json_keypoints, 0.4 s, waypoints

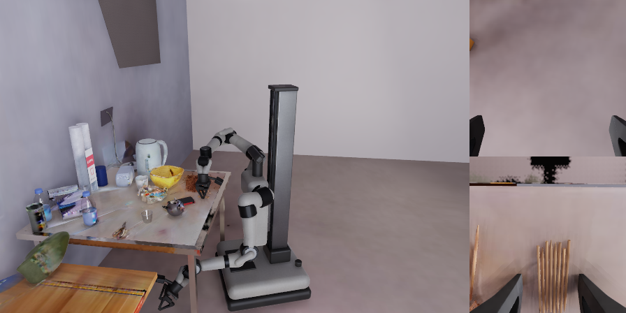R 327 -25 12, 1 0 -100, 33 94 0, 39. L 589 276 -406, 73 14 -67, -2 -98 -22, 89. Base. Camera 490 1581 825, -19 -92 -34, -98 21 0
{"right": {"points": [326.7, -24.4, 131.8, 317.5, -52.6, 11.8, 337.1, 3.3, 11.8]}, "left": {"points": [501.0, 259.1, -326.3, 588.1, 222.4, -418.1, 589.9, 328.7, -394.2]}, "base": [0.0, 0.0, 0.000]}

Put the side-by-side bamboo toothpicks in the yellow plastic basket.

{"right": {"points": [327.4, -24.5, 132.0, 322.9, -38.8, 12.0, 332.8, -10.6, 12.0]}, "left": {"points": [501.0, 259.1, -326.3, 588.1, 222.5, -418.1, 589.9, 328.6, -394.2]}}
